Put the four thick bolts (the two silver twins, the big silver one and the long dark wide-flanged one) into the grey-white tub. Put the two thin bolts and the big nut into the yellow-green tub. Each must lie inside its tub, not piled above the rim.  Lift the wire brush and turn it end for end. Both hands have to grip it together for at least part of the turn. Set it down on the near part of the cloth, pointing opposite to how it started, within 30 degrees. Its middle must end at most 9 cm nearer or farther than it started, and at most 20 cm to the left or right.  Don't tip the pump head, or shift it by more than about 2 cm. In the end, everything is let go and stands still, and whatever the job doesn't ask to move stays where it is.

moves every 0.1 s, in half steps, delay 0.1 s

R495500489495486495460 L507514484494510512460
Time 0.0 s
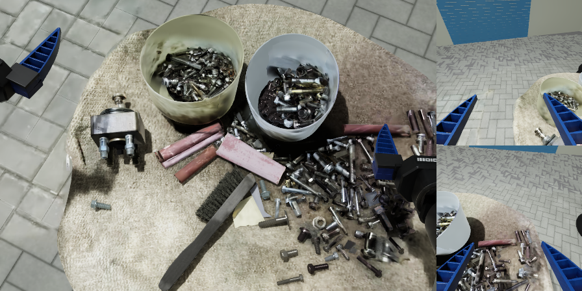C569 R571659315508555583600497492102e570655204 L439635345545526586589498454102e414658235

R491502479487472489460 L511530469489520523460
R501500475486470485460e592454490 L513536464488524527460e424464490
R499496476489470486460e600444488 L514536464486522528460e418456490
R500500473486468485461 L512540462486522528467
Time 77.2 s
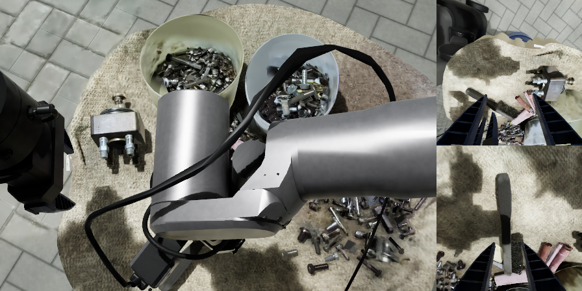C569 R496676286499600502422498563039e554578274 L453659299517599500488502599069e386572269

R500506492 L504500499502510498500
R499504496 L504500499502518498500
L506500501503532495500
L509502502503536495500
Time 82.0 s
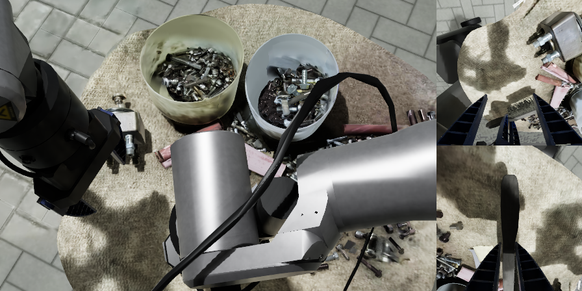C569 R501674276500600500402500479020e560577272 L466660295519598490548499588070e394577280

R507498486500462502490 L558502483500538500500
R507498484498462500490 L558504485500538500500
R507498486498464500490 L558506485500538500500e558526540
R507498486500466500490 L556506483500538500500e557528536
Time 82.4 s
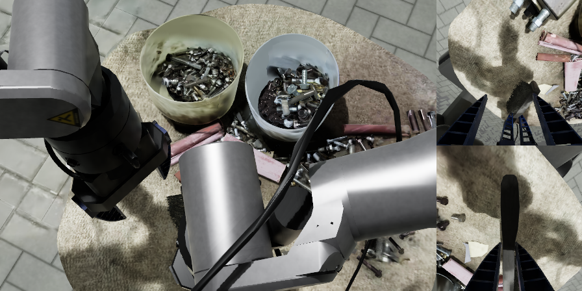C569 R502674273499600500412499452020e563577272 L478661292515598486570500571070e405580289

R504498491500480500490 L543522482500526498500
R499500496 L528532488500514498500
L514528491498508500500
L506524492
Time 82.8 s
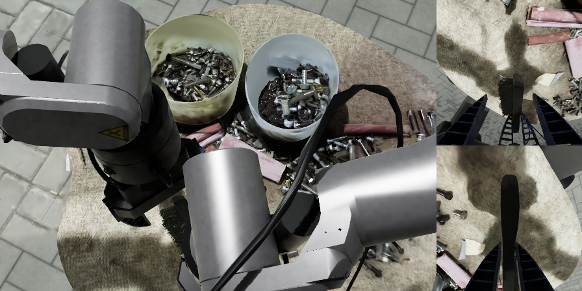C569 R503673271499600500419499442020e564576271 L486665289513598483581499558070e414585294

L503524495
L501524494
L503518495
L501512496
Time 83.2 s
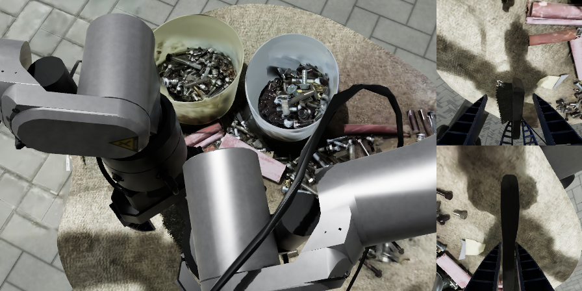C569 R503673272499600500418499442020e564576271 L487670288513598483582499558070e415587295

L501512496
L501514496
L501514496
L501512496
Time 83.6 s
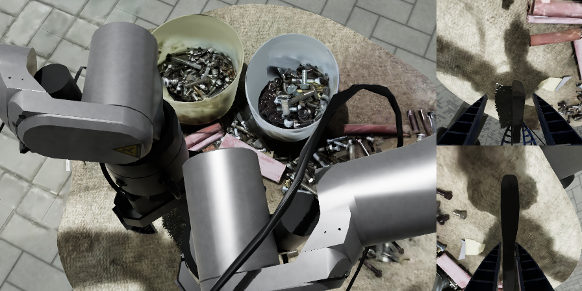C569 R503673272499600500419499442020e564576271 L487672288513598483582499558070e416588295

L502508498
L500504498500500500460
L500502500500500500460
L500502498500500500460
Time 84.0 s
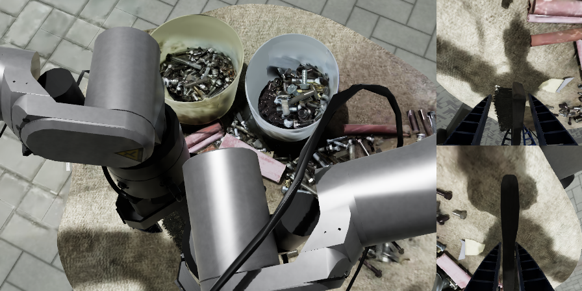C569 R503673271499600500419499442020e564576271 L487674288513598483582499558048e416589295

L500500498500500500461
L498500498500500500461
L498500498500500500461
hold
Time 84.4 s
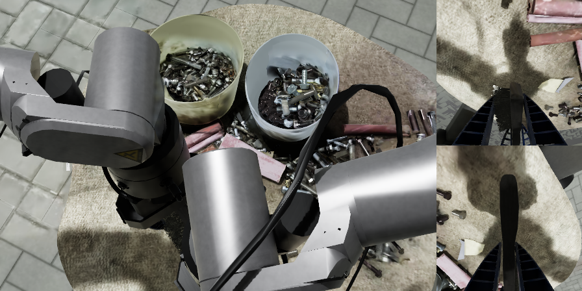C569 R502673271499600499419499442020e564577271 L487674288513598483582499558039e416589295

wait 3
R505500503500490500490 L497502495500490500490
R508500506500480500490 L494502493500480500490
R508500510500472500490 L492500490500472500490
R509500512500466500490 L489500488500464500490
R507500513500464500490 L491502486500462500490
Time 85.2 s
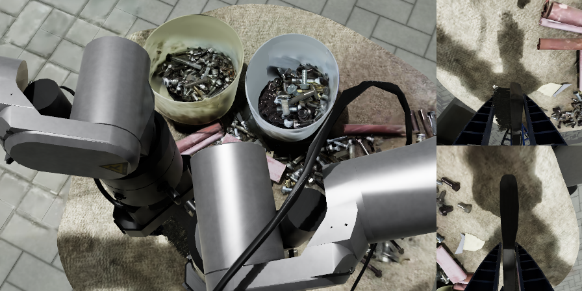C569 R504673273500600500430499428020e565577271 L486674286516598486570499571039e413588294

R507500513500464502490 L493502485498462500490
R505500513498464502490 L493500485498464500490
R505500515498464500490 L493500485500464500490
R504500516500464500490 L495500485502464500490e482510492
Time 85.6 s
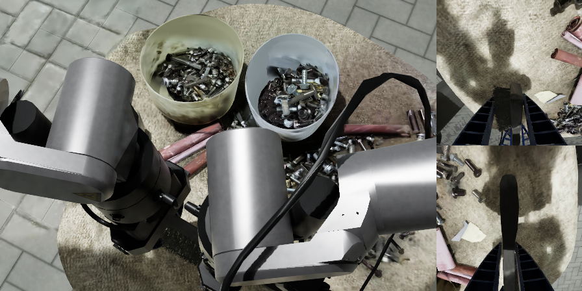C569 R506673276500600499454499411020e567577270 L484674283519598490546500589039e409587292

R504500516500464500490 L496500484500462500490e484512493
R501500514500464502490 L498500484500462498490
R500500516500464502490 L499500486500464500490
R500500516498464500490 L501500485500464500490
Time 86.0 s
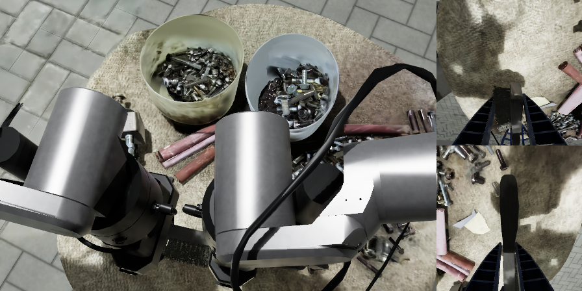C569 R506674279500600500481500402020e568578270 L484674280521598496519500598039e407588291

R497500515498464500490 L500500484500464500490
R496500511500470500490 L501500485500470500490
R495500507500476500490 L502502489500476500490
R497500503498488500490 L501502494500488500522
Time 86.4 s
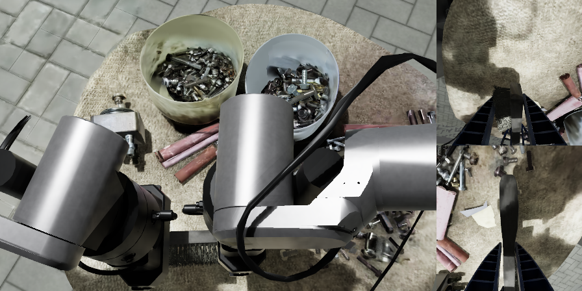C569 R506673283500600500508500400020e568579271 L484674277521598502491500600039e407589292

L500500498500498500522
L500500500500500500519
hold
hold
